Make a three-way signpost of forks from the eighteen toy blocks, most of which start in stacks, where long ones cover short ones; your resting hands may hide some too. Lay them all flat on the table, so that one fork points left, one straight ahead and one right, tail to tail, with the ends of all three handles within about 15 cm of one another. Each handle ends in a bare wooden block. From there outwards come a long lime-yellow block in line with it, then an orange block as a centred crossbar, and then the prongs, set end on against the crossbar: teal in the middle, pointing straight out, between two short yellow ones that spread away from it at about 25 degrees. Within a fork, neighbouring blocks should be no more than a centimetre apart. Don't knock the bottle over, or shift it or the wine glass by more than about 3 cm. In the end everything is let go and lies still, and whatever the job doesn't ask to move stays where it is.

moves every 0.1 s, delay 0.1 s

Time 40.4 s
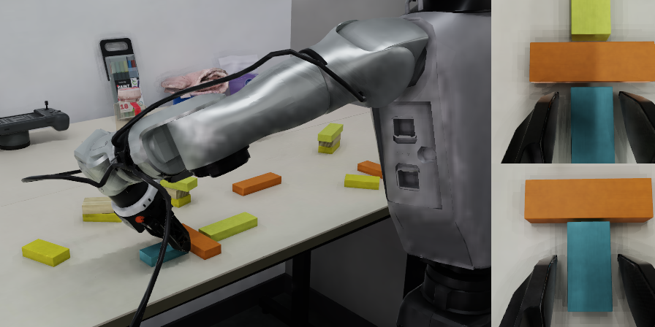C521 R567597507455581462438503578041e605543487 L476599431546582535563497422042e488543386

R495469496500504502500 L496470505502496499533
R491465492499508503500 L492465512503492498533
R482472484497517505500 L481470523504481497518
R474482479496525507500 L472476531506473496500
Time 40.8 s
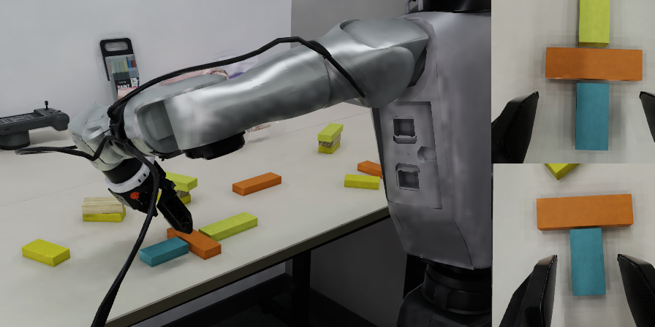C521 R566587506451581467446501584041e611535485 L473589433544581539570497428074e488539386

R468490473495533508500 L463487537507465495500
R463494470496538509500 L455494541508459496500
R463503468497539509500 L453498541507458496500
R466511468497539509500 L453498538507458497500
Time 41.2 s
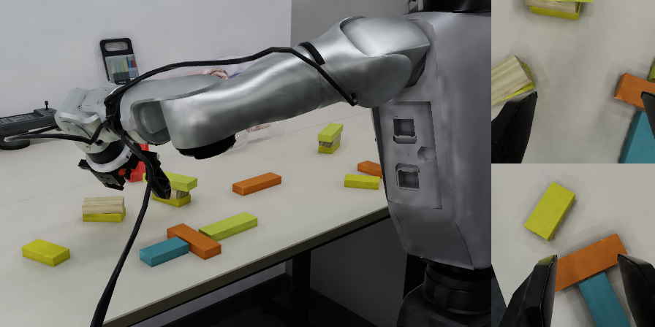C521 R555585498434575492488500599041e616528481 L459586449525575562594498465074e486541393

R473514473498533507500 L459502531506464498500
R480513477498527505500 L466505525505470499500
R489510484499518502500 L476505517504480500500
R495508489499511501500 L484503511503487501500
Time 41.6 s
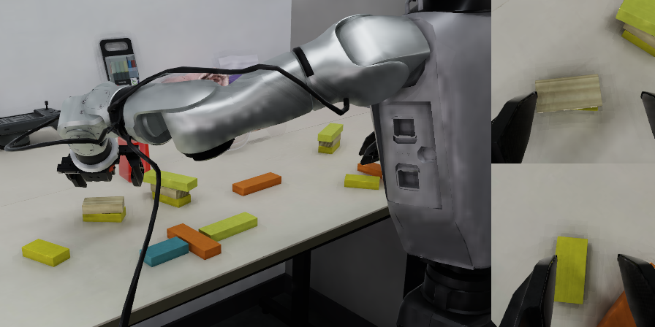C521 R546589493429569514520501598041e617531481 L448588457503572570600498499074e485544400

R500505493499505500500 L491499506502493501500
R501503495 L496497505502497500500
R501502495 L499495505
R501502496 L500495506
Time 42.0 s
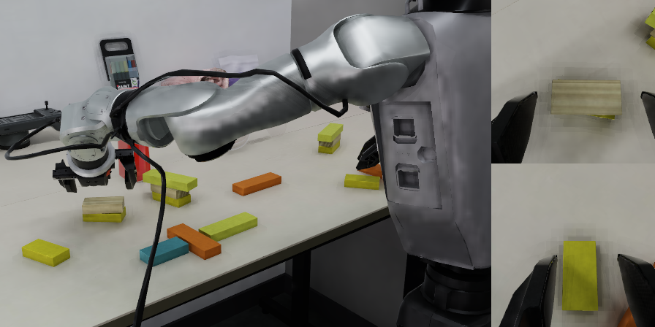C521 R545590492430569519527500596041e617534481 L445590458496571570600498508074e485545403

R501502496 L500494507
R500501496 L500495506
R500501496 L500497504
R500500497 L500498502
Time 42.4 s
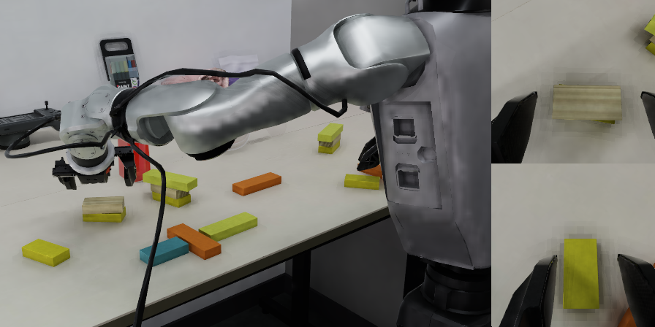C521 R545590491430569519527501596041e617534481 L445589459496570571600498508074e485545403

L500499502
L500499501
hold
hold
